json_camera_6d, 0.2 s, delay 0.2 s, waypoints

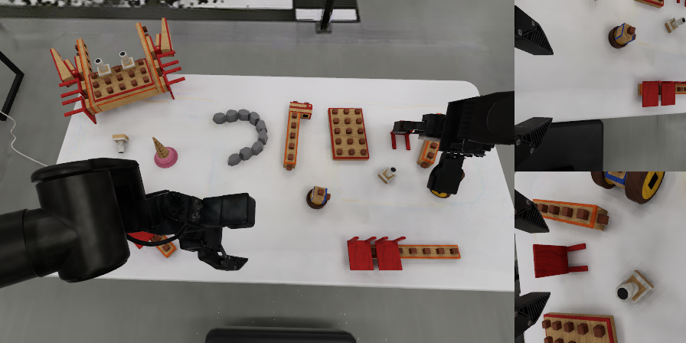R 392 -102 759, 5 -10 99, -99 -15 3, 76. L -27 137 617, 50 34 79, -1 92 -39, 79. Camera 740, 0 -39 -92
{"right": {"position": [0.392, -0.102, 0.759], "rotation": [-0.142, 0.984, 0.109, -0.989, -0.147, 0.033], "gripper": 0.076}, "left": {"position": [-0.027, 0.137, 0.617], "rotation": [0.864, -0.186, -0.468, -0.012, 0.921, -0.390], "gripper": 0.079}}

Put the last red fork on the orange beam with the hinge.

{"right": {"position": [0.395, -0.103, 0.767], "rotation": [-0.113, 0.987, 0.111, -0.992, -0.118, 0.038], "gripper": 0.075}, "left": {"position": [-0.027, 0.137, 0.617], "rotation": [0.870, -0.189, -0.456, -0.008, 0.918, -0.396], "gripper": 0.080}}
